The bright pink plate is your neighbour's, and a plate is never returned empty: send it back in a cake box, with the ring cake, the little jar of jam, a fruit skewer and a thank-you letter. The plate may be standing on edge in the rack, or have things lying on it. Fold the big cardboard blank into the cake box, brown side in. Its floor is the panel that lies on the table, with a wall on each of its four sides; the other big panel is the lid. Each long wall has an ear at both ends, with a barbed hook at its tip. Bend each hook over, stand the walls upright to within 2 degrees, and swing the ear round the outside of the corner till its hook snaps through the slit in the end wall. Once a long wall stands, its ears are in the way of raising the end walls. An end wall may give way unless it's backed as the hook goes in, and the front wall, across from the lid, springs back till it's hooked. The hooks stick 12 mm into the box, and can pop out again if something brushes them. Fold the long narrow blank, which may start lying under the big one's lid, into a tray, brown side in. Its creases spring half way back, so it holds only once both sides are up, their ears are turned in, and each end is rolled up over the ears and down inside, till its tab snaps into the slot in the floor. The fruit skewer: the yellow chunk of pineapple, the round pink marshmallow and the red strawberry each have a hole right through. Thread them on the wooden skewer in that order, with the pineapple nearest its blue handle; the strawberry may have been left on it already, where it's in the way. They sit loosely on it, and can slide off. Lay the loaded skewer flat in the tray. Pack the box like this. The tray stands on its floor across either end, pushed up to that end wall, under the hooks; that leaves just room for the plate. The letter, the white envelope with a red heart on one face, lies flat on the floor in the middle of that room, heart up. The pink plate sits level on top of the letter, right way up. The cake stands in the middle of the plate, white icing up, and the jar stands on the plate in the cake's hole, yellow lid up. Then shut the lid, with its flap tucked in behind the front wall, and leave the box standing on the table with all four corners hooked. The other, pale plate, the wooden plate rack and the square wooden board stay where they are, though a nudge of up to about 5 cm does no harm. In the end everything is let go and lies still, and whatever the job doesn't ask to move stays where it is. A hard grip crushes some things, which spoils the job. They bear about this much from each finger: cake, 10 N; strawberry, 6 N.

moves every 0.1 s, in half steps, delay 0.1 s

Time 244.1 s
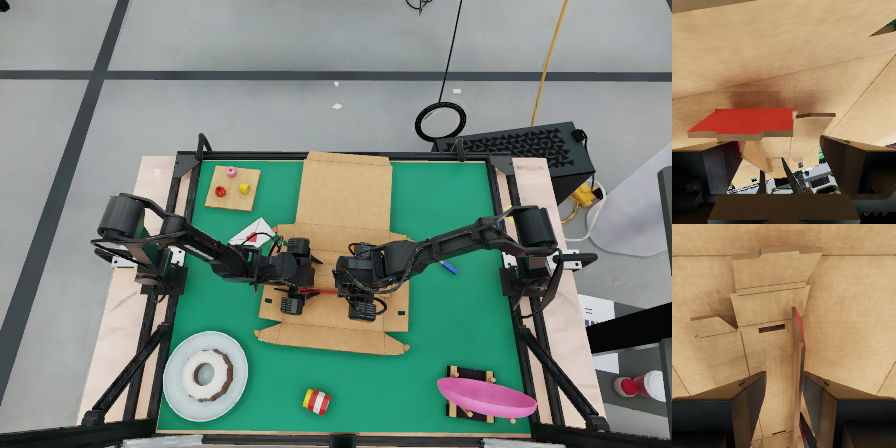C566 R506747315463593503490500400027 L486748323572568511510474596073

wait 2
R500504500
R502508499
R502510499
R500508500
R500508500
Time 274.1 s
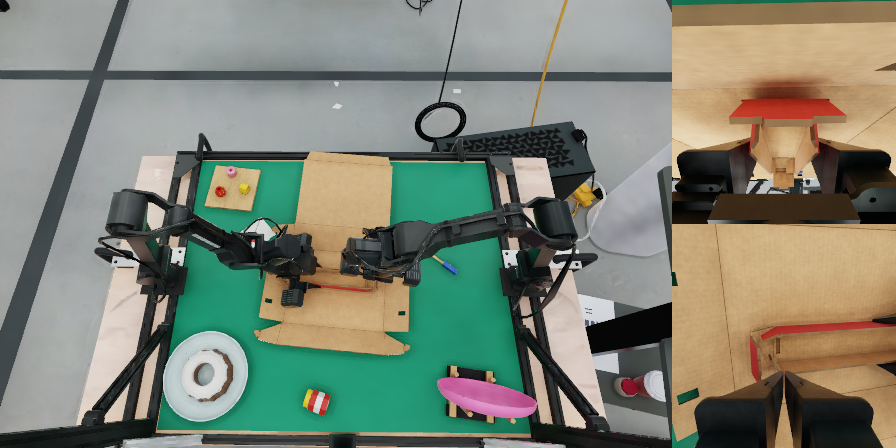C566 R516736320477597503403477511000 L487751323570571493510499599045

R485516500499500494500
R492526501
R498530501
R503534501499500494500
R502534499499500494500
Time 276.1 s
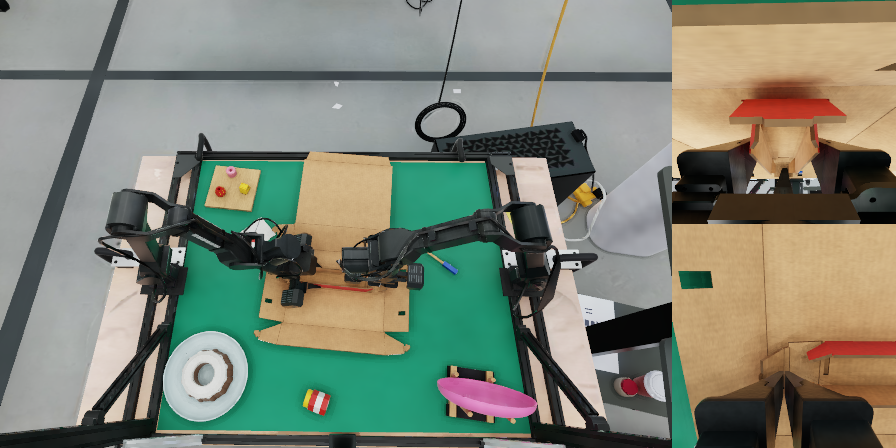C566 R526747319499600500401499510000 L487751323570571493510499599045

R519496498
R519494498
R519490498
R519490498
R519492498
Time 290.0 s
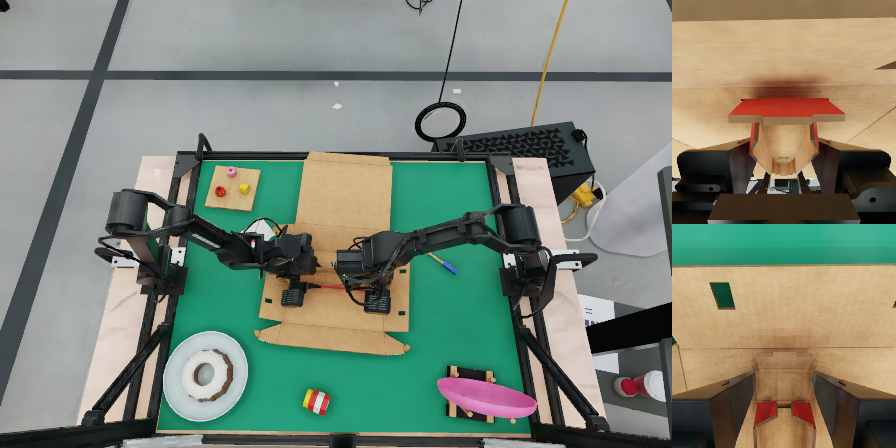C566 R523750318501600499490499401045 L487751323571570493510499599045

R487482501
R483482501
R486488502502500504514 L497504499
R490492502502500504513 L497504499
R496498502501500502509
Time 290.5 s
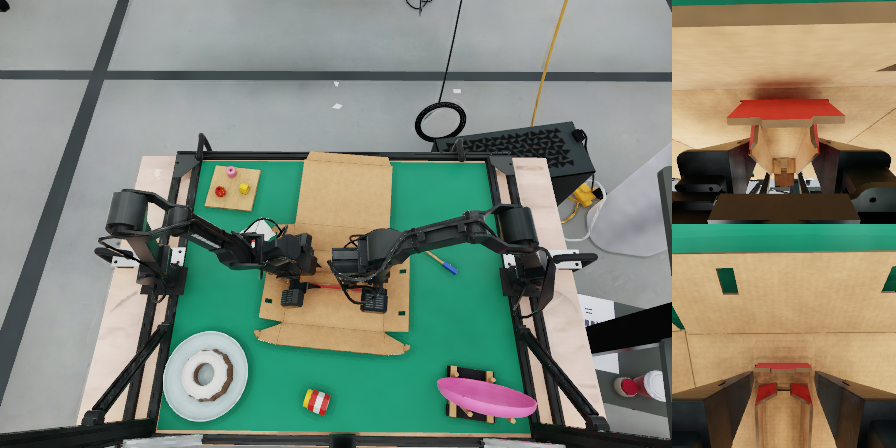C566 R521748318501600499490499401057 L487751323570571493511499599045

hold
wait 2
R500470500498506501500
R502440499497512503500
R502448499496524506500
R504472498494534507500
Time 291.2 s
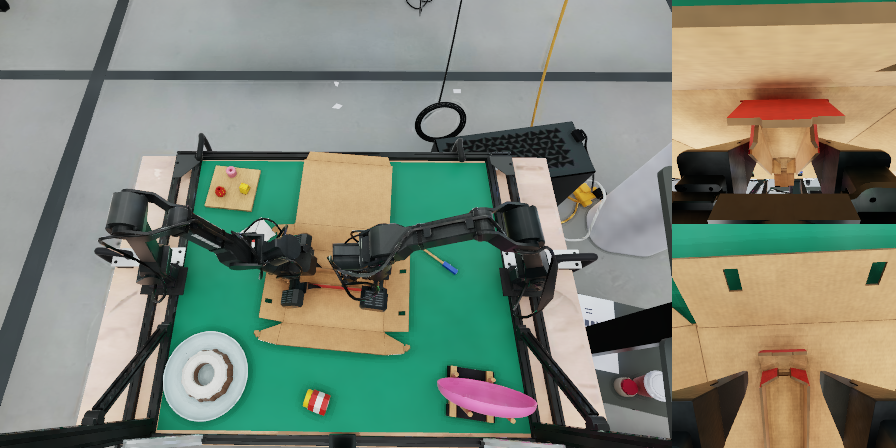C566 R521740318498600499482498402057 L487751323570571493511499599045

R505486498492538508500
R508486499492536508500
R512488497492536508500
R514492498494538507500
R514494498494538507494
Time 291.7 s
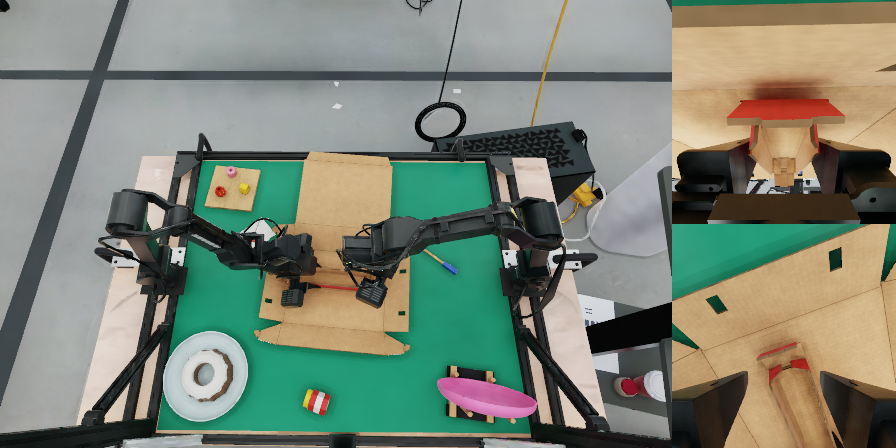C566 R523737318491600495451492413057 L487751323570571493511499599045

R516496497492538508494
R517498499492538508488
R516500497492536508492
R517500499492536508487
R517500499492538508491
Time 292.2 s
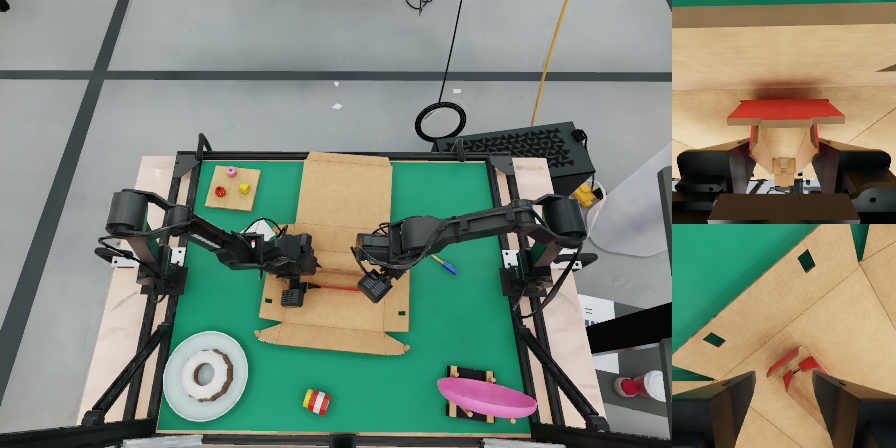C566 R527736318483598495427484433042 L487751323570571493511499599045

R516500497494538507487
R516500497494536505491
R517502499492536508487
R517504499492538508491
R514508498494538507487
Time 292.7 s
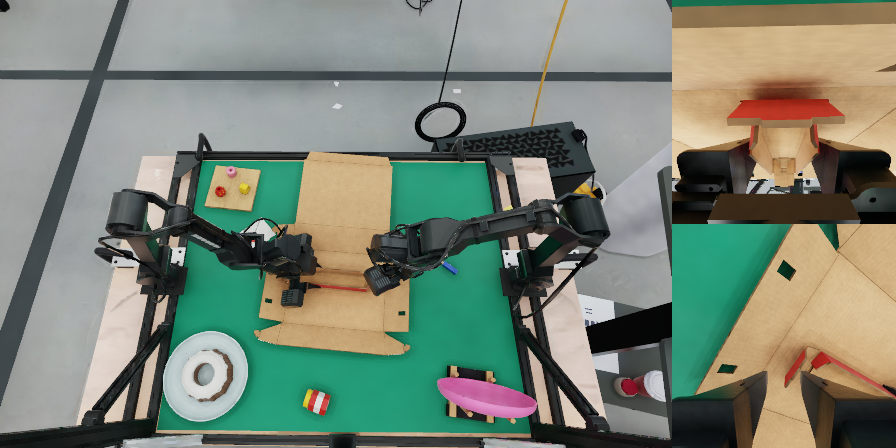C566 R532736317476597496411476461021 L487751323570571493511499599045

R511510500494538507491
R509514500492536508490
R506516499492536508494
R504516498494538507489
R501516502494538507493
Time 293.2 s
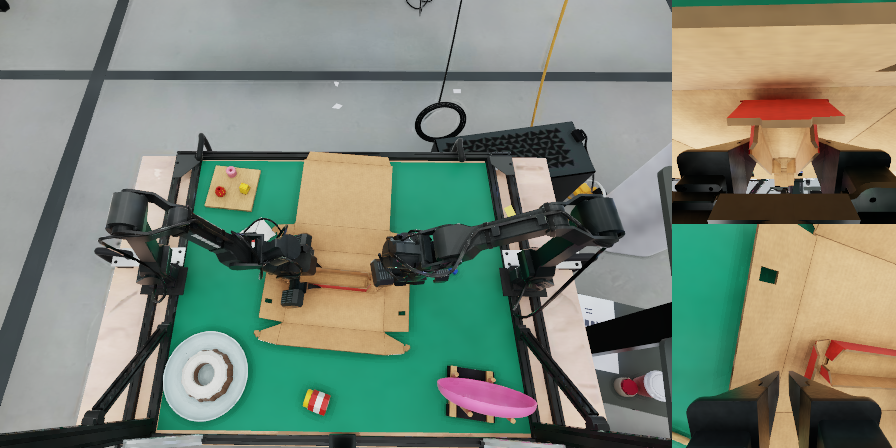C566 R534739317470595501405470492000 L487751323570571493511499599045

R501522502496526506500
R500528500497516503500
R498528501498510501500
R500526500498508501500
R500518500499506503500
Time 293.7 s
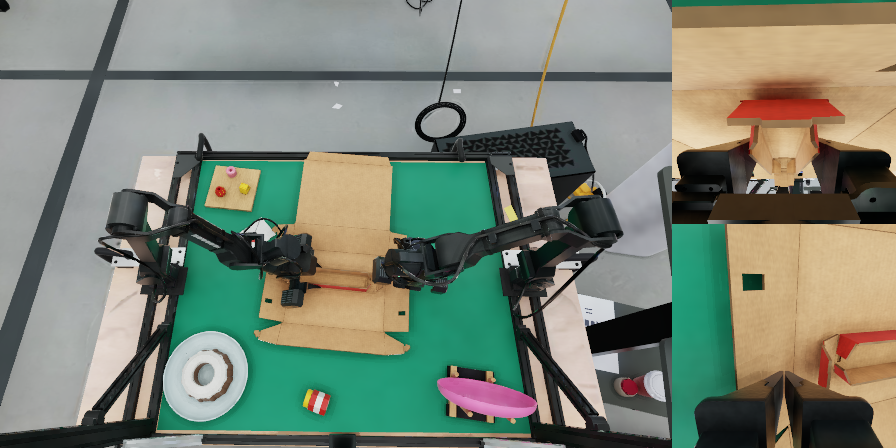C566 R534745317467594504406467508000 L487751323570571493511499599045

R492512501
R486508502
R487502501
R487500501
R487504501
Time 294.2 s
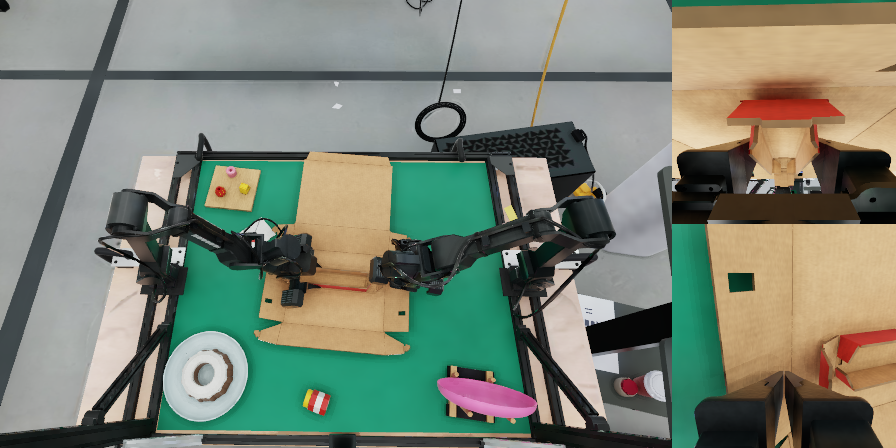C566 R531747318466594504406466510000 L487751323570571493511499599045

R487504501
R487502501
R487498501
R489500500
R489498500
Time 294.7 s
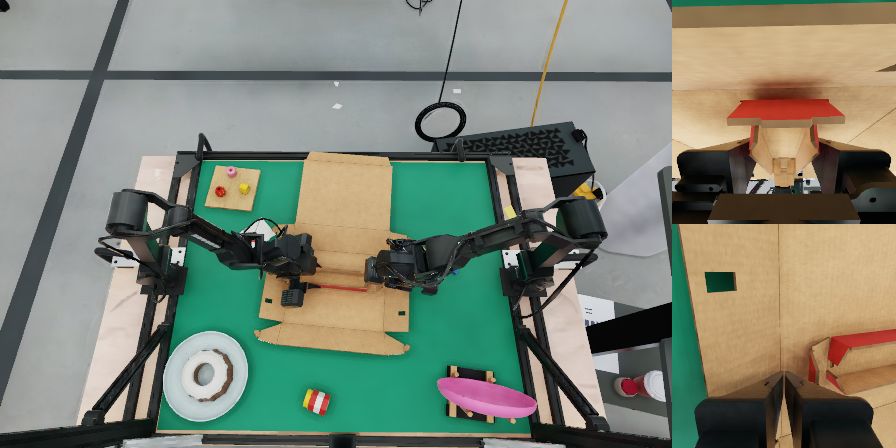C566 R528748318466594504406466510000 L487751323570571493511499599045

R492500501
R491498500
R489498500
R492500501
R494500501499500498500
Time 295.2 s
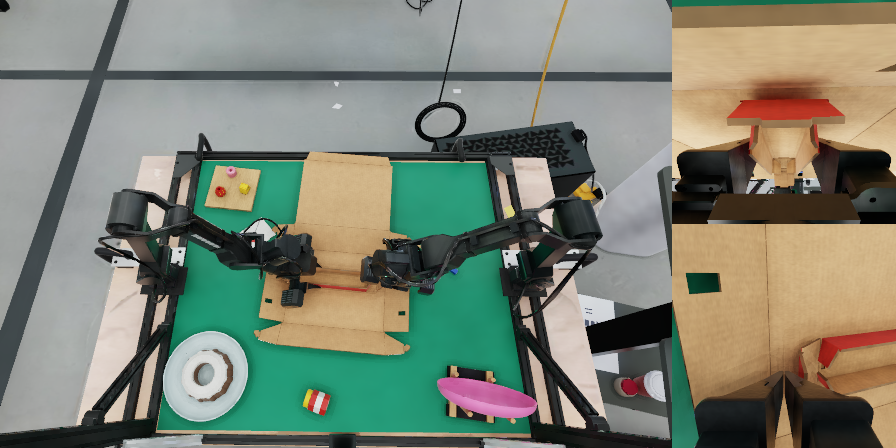C566 R526748318466594504406466510000 L487751323570571493511499599045

R491498500498500496500
R492496501
R492496501500500496500
R491498500
R496498500
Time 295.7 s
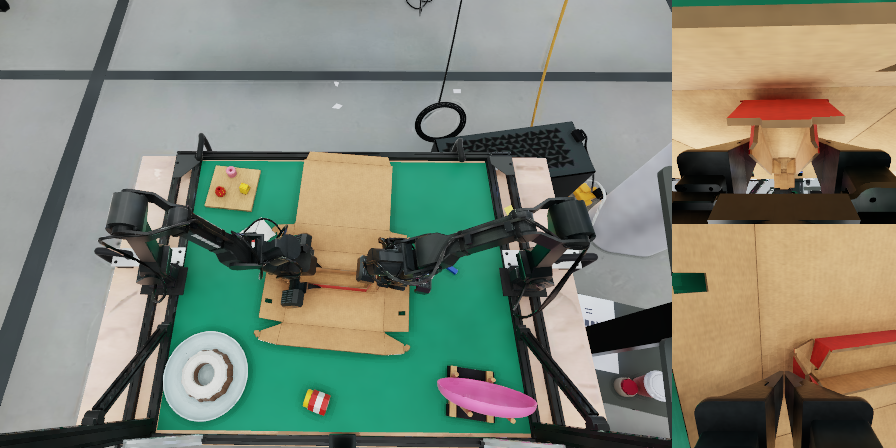C566 R525747318470595504405469510000 L487751323570571493511499599045

hold
hold
hold
R496500500
R492500501
R489500500
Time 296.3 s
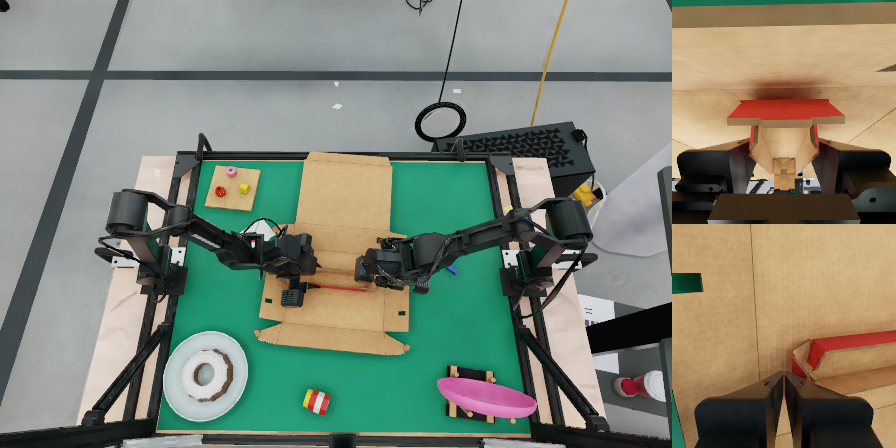C566 R524747318470595504405469510000 L487751323570571493511499599045

R491500500
R494498501
R494498501
R491500500
R489500500
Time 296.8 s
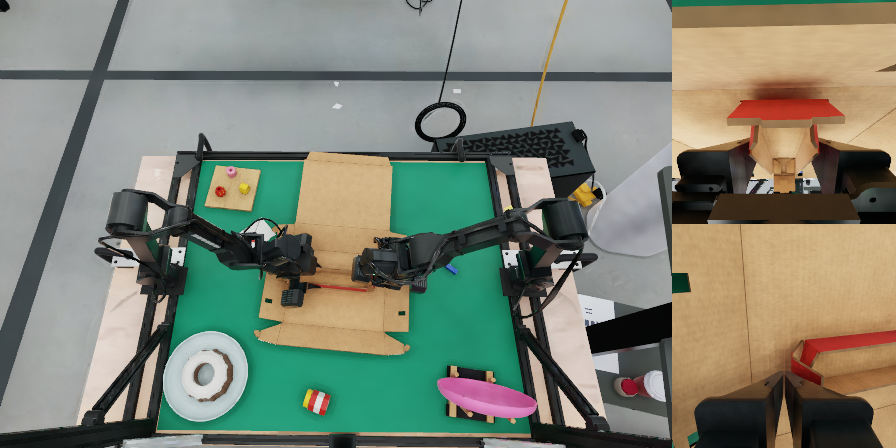C566 R522747319470595504405470510000 L487751323570571493511499599045

R489498500
R494500501
R492500501
R490500502
R490498502
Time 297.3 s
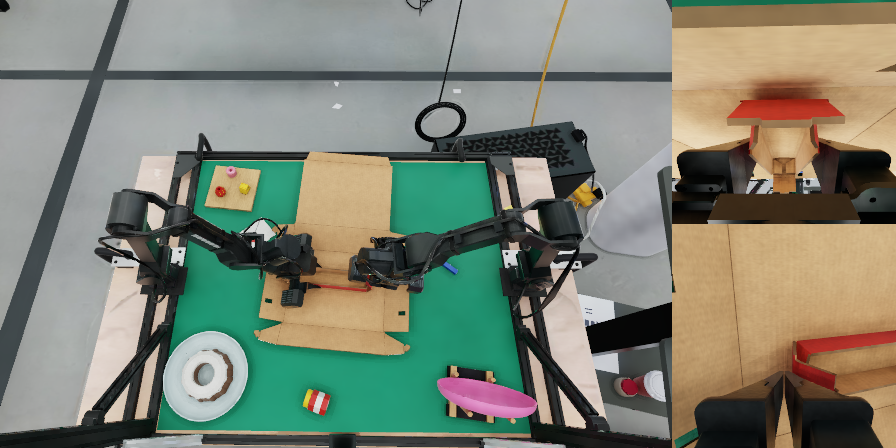C566 R520747319470595504405469510000 L487751323570571493511499599045

R492498501
R494500501
R493500499
R491500500
R491500500
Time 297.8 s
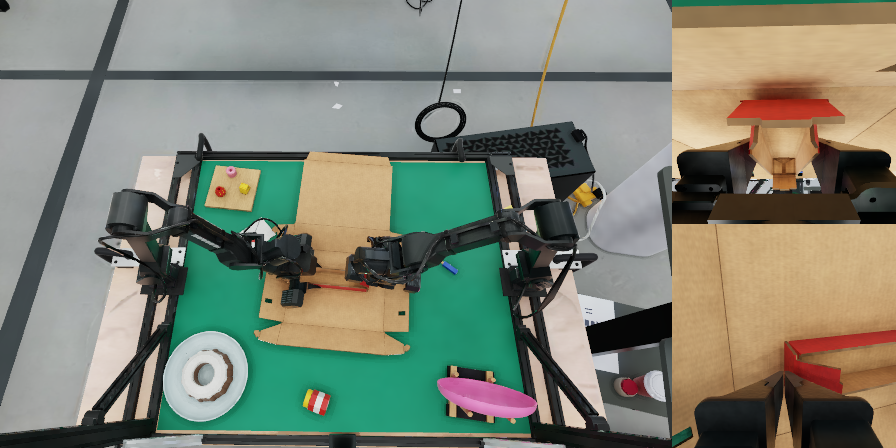C566 R518747319470595504405470510000 L487751323570571493511499599045

R489498500
R500500500
R500500500
hold
hold
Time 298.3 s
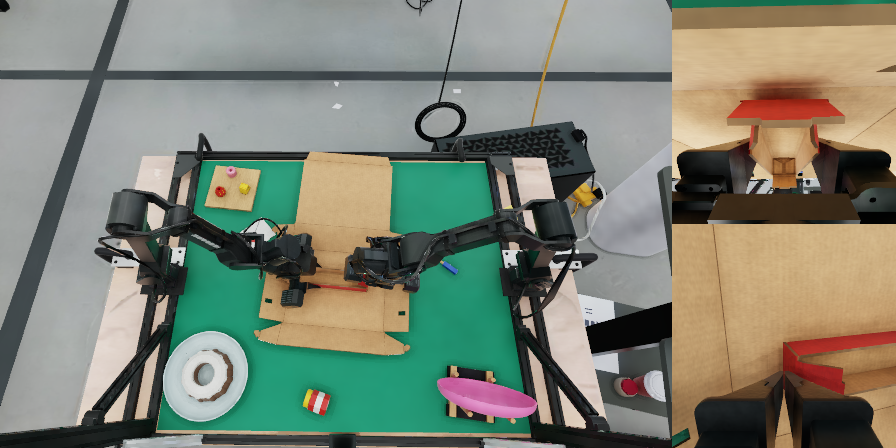C566 R518747319470595504405470510000 L487751323570571493511499599045

hold
R500494500500500496514
R506492499499500492506
R508490499498500490505
R505486498499500492500
R508488499497500488506
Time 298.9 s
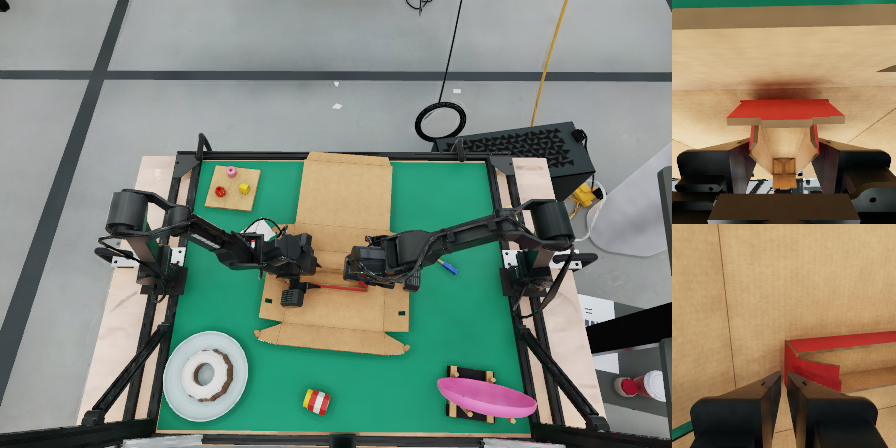C566 R519745319476597503404475510004 L487751323570571493511499599045

R508488499498500486506
R507486501498500486509
R507486501498500486506
R500492500497500479516
R494496501498500475514
